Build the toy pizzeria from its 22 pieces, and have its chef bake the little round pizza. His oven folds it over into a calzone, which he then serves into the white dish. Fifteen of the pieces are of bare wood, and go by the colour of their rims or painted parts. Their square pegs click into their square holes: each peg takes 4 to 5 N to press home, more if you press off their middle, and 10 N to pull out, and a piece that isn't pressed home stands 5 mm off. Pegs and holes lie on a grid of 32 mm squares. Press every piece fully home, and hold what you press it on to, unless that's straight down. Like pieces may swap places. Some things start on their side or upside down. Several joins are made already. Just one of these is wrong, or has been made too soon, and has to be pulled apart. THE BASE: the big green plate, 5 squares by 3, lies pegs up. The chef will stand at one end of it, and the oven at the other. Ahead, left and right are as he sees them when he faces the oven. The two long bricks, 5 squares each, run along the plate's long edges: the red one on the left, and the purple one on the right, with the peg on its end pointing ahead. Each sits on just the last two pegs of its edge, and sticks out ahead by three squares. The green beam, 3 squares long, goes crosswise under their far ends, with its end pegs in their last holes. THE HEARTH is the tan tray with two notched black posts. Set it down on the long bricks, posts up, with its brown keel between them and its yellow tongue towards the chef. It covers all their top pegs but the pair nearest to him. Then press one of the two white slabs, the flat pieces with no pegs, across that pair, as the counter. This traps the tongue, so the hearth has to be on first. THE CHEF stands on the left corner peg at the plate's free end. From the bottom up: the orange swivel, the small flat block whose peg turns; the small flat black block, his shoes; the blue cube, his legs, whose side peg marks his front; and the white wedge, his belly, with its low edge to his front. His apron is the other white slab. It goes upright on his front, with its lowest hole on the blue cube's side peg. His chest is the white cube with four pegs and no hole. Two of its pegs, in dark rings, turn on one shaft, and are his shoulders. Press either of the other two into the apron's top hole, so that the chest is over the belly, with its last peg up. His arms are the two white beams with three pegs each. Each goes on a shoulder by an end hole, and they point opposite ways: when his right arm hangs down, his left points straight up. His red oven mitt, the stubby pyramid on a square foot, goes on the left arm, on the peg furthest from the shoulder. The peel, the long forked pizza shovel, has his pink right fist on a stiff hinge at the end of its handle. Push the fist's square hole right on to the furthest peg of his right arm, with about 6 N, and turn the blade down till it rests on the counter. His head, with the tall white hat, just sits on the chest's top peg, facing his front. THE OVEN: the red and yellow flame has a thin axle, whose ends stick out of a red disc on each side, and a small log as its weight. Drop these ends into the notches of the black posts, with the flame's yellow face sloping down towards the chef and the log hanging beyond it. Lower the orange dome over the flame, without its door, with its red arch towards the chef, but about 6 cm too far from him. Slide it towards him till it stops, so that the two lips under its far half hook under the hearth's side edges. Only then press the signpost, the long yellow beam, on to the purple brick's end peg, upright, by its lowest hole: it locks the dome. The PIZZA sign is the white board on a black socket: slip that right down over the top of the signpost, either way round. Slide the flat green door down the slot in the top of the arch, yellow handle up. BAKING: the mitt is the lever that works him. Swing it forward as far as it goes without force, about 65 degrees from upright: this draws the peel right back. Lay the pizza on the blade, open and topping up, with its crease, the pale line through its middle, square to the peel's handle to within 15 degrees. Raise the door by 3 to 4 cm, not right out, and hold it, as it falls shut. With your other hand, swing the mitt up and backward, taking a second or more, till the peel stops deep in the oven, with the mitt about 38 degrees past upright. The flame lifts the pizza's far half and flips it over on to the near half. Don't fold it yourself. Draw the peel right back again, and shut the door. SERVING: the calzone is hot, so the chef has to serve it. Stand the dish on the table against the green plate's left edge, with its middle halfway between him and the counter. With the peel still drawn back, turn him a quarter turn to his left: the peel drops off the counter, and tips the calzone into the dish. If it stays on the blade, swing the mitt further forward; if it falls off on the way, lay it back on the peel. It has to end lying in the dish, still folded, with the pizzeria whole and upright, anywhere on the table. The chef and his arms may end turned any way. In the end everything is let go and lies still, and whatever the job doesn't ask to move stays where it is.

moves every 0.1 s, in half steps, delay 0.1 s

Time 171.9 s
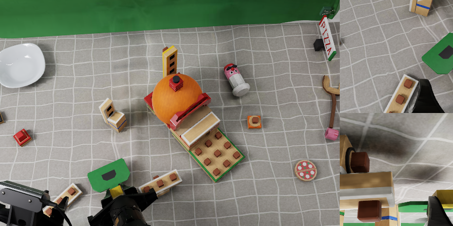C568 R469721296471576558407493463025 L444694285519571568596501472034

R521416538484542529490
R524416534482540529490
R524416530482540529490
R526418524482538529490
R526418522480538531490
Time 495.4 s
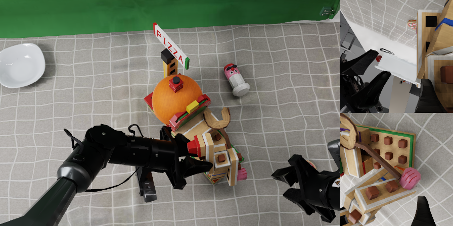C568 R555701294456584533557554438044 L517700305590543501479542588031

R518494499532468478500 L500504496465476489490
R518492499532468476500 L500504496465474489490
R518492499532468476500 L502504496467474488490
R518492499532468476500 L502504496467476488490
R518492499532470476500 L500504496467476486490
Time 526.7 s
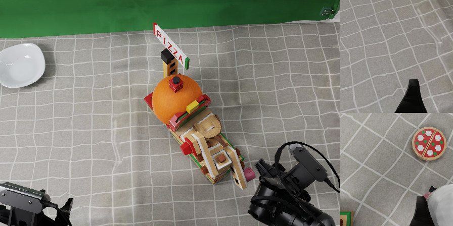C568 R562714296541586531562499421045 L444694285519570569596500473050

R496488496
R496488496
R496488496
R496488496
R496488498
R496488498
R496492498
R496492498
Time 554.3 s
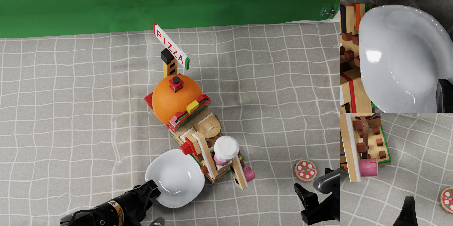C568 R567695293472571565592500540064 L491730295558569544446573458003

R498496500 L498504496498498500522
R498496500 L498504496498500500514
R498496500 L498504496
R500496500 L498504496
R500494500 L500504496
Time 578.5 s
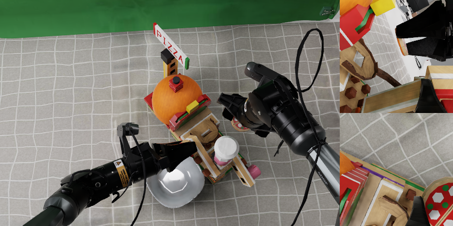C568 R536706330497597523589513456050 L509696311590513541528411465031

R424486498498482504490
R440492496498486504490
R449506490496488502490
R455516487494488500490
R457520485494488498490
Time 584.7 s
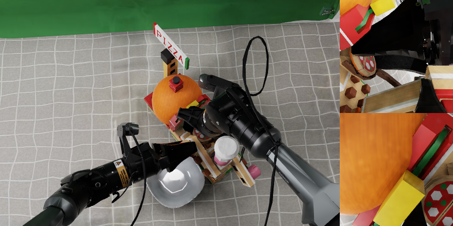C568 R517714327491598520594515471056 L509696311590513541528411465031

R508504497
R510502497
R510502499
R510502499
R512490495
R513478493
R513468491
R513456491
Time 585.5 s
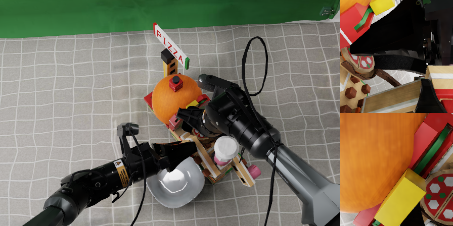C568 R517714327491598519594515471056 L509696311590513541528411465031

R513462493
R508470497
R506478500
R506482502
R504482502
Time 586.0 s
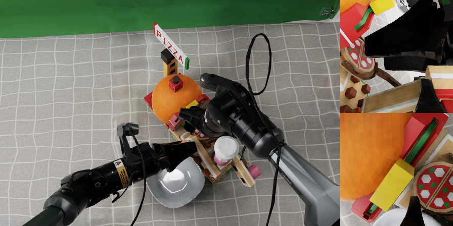C568 R518711325492598517595513470056 L509696311590513541528411465031

R504482502
R506482502
R506482502
R506482502
R506482502
R504482502
R506482502
R504484502
R504486502
R504488502
R504488502
R504488502
R506488500
R506490500
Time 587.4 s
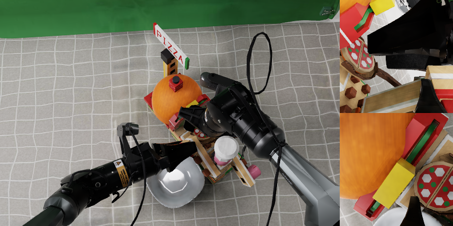C568 R518710325492598518595513470056 L509696311590513541528411465031

R504490500
R506490500
R506490500
R506492500
R506492500
R504492500
R506492500
R506492500
R508476507504494500500
R511462513508488501500
R514438521516476501500
R520420528522470502500
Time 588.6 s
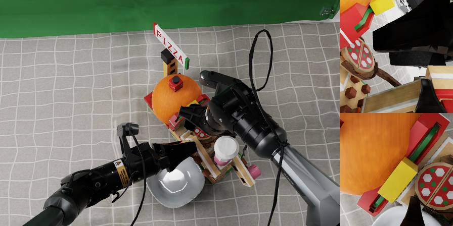C568 R518707326491598520596514475056 L509696311590513541528411465031

R524408528526464502500
R526404528528462500500
R528402524528462498500
R529402520528462496500
R529404516528464496500
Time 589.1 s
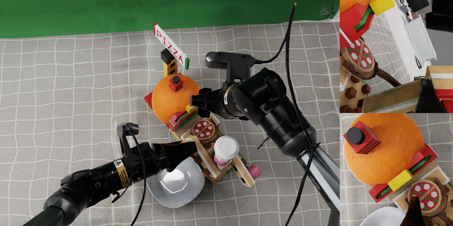C568 R523689332483592535599516505056 L509696311590513541528411465031

R529404514529464494500
R521418512527464492500
R514432507527462492500
R492468503523460492500
R474496504519458491500
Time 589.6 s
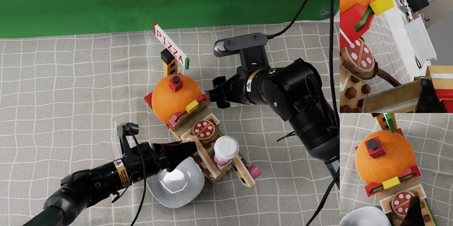C568 R527675335478586545594507534056 L509696311590513541528411465031

R458530501513462493500
R450552496506466494500
R446560494502472496500
R450558492500478496500
R458554493498482498500
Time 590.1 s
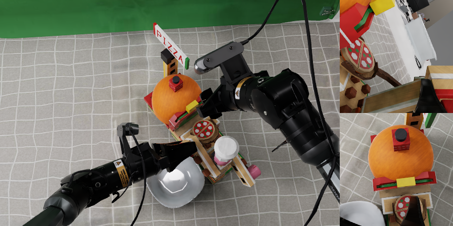C568 R519683334472586543584500554056 L509696311590513541528411465031

R466546494500486498500
R472538496500488500500
R476530496500490500500
R484520499500494500500
R486518501
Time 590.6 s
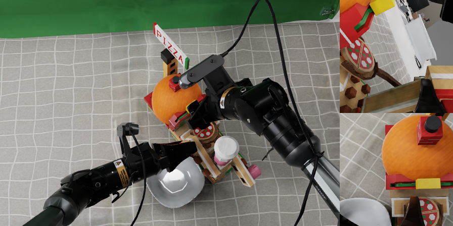C568 R515690333470587540580499560056 L509696311590513541528411465031

R488518505
R487520507
R487522507
R488522505
R490520505500498502500
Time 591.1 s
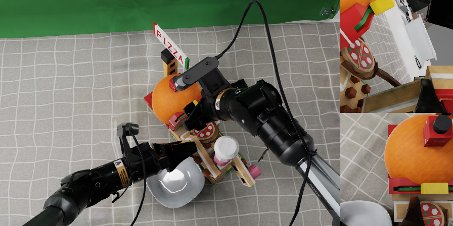C568 R513693333470587540579499561056 L509696311590513541528411465031

R492514503
R494508504
R496506502
R496504502
R496504502
R496504502
R496504502
R496504502
R498504502
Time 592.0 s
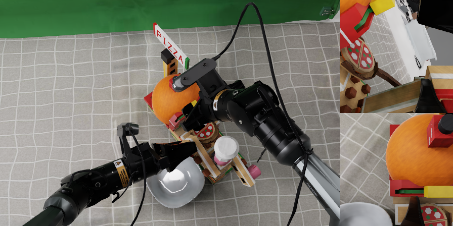C568 R512694334469586540579500561056 L509696311590513541528411465031

R498504500
hold
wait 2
R496512506
R493520510
R491520509
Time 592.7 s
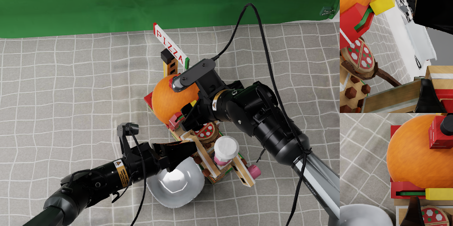C568 R511696334469586540579500562056 L509696311590513541528411465031

R491518507
R491514507
R491514507
R491514507
R492508505
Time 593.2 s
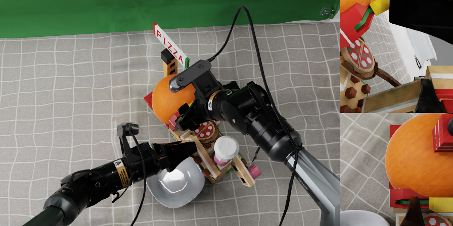C568 R510700336469587539579500561056 L509696311590513541528411465031

R494506506
R494506504
R494502504
R496500502
R496498500500500500460
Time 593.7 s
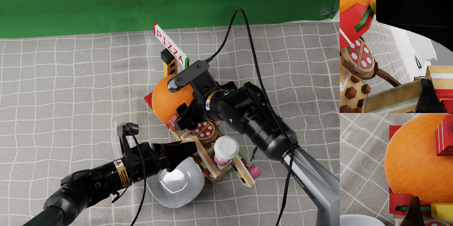C568 R510702337469587540579500561056 L509696311590513541528411465031

R496498500500500500460
R496496500500500500472
R498496500500500500487
R498496502500500500487
R498496500500500500487
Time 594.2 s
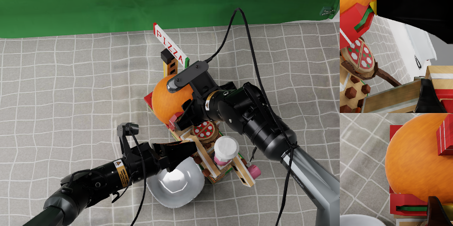C568 R510702337469587539579500562026 L509696311590513541528411465031

R498496500
R498496500
R498496500
R498496500
R498496500
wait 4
R500490500
R500482500
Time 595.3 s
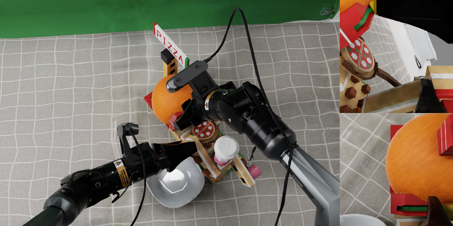C568 R509702337469587539579500562026 L509696311590513541528411465031

R500470500
R502462500
R502460500
R502460500
R502468500 L502496498508500505490
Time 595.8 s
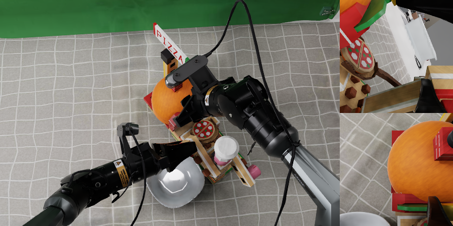C568 R509697337469587539578500562026 L509696311590513541528411465031

R502476500 L502492496515500511490
R502486500 L507484492527500520490
R502490500 L509480491534498525490
R502492500 L509480489538498529490
R502492500 L511480487538498529490
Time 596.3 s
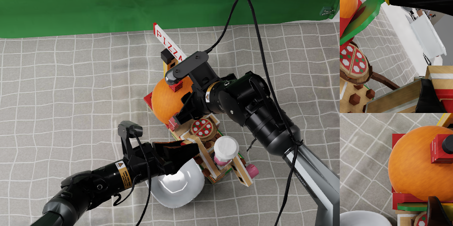C568 R509694336470587538578500562026 L510693310589516543538422450031

R502492500 L513482485536498529490
R500492500 L513484485536498529490
R500492500 L513484485538498529490
R500494500 L513486483538498529490
R500494500 L515488483538498529490
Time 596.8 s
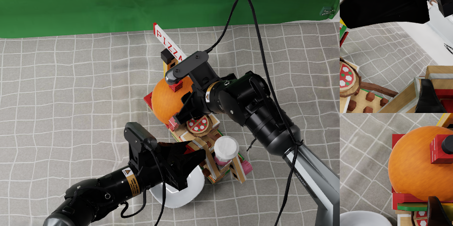C568 R509694337470587539579500562026 L513689307585522548552447433031

R500494500 L515490483536496529490
R500494500 L515492483536496529490
R500494500 L515492483536496529490
R502494500 L515494483536496529490
R502496500 L515496481536498529490
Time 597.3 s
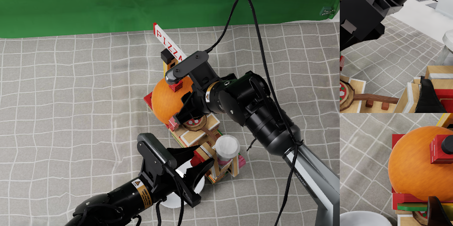C568 R509694337469587539579500562026 L516687303580525555560479423031

R500496500 L515498481536498529490
L515500481536498529490
L516502479536498529490
L515504481536496529490
L513506481536496529490
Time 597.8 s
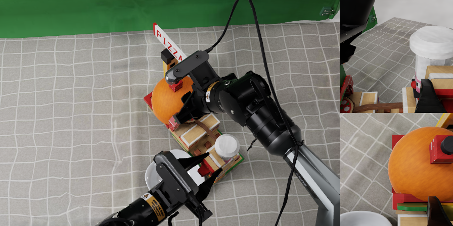C568 R509693337469587539579500562026 L519687299574525562561512422031

L513508481538496531490
L513510483538498531490
L511510485536498527490
L509508491525498518490
L507508492523498516490
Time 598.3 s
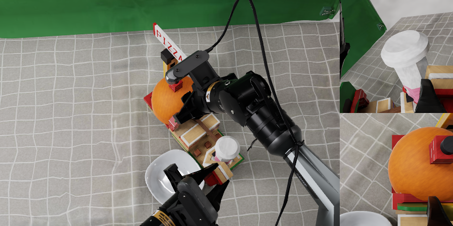C568 R509693336469587539579500562026 L522688295570524568555542428031

L507508492521498516490
L509510491525498518490
L506506494517498513490
L504506496515498511490
L504506496515498511490
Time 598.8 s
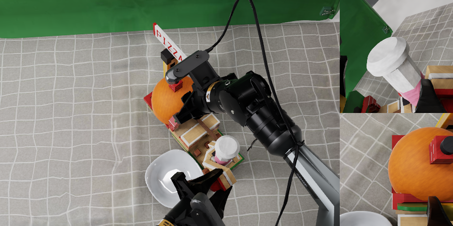C568 R509693336469587539579500562026 L523689293567522570550556434031

L502506496514498507490
L500504498508498503490
hold
hold
hold
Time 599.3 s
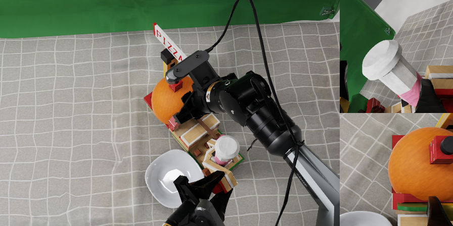C568 R509693336469587539579500562026 L524690292567521571548562437031

L498498506494498494490
L495494510487498489490
L491490513475500480490
L489488517466500473490
L487488519460502469490
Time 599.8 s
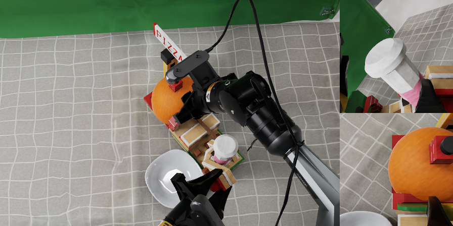C568 R509693336469587539579500562026 L523689294568521570554551433031

L487488519458502469490
L487490517458502469490
L489494517458502471490
L487494517458504471490
L485496519458504471490
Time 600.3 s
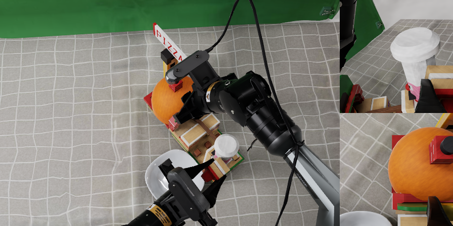C568 R509693336469587539579500562026 L519687298573524564561519423031

L487500519460502473490
L487500519460502473490
L484502521460502473490
L484504521460502471490
L486506521462502471490
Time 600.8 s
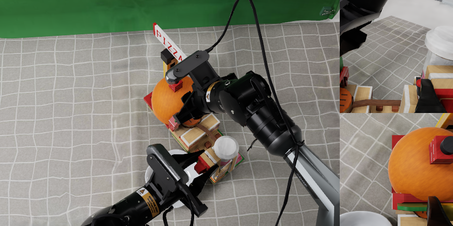C568 R509693336469587539579500562026 L516687302579525557561485422031

L486508521460502471490
L486510521460502471490
L486510521462502471490
L487512519462502473490
L489512519462502473490
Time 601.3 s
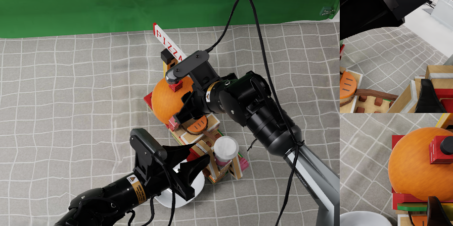C568 R509693336469587539579500562026 L513689306584522550554452431031

L489514517462502473490
L489516517462502471490
L489518515462502471490
L491520515462504471490
L491520513464504473490
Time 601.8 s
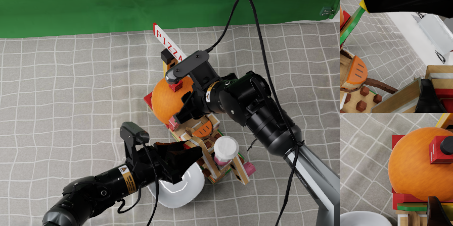C568 R509693336469587539579500562026 L510692309588517545541425448031

L493520514464502473490
L493518512470502478490
L495514508475502482490
R500506500 L498508506487502491490
R500512502 L500504504494502496490
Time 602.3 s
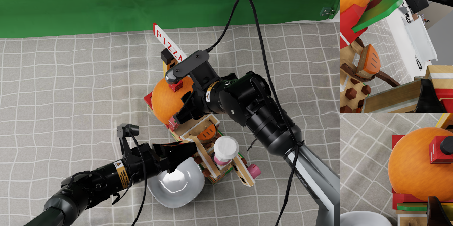C568 R509693336469587539579500562026 L509696311590512542528411464031

R500524502
R500530502
R500530502
R500528502
R500526502
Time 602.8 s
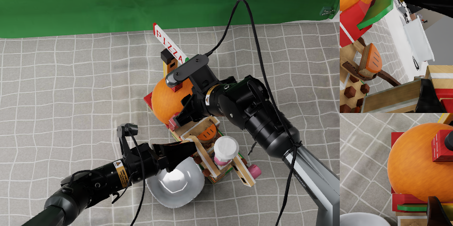C568 R509697337469587539579500562026 L509696311590511541527410466031

R500524502
R500522500
R500522502
R500520502
R500516500
